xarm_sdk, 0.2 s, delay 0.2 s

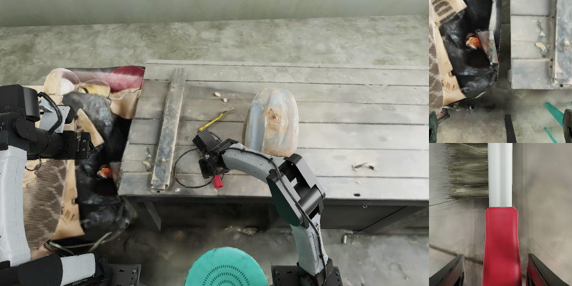R 364 -14 24, 31 11 -95, 32 -95 0, 47. L 272 361 296, 45 2 -89, 3 -100 -1, 98. Camera -83 -7 846, 57 -2 -82, 0 -100 2
right.set_servo_cartesian([364.3, -14.2, 23.6, -179.9, -19.1, 18.7])
right.set_gripper_position(405)
left.set_servo_cartesian([272.1, 360.8, 296.1, -179.6, -27.0, 1.6])
left.set_gripper_position(850)

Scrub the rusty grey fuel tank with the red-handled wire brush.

right.set_servo_cartesian([365.3, -15.0, 20.8, -180.3, -18.9, 18.3])
right.set_gripper_position(367)
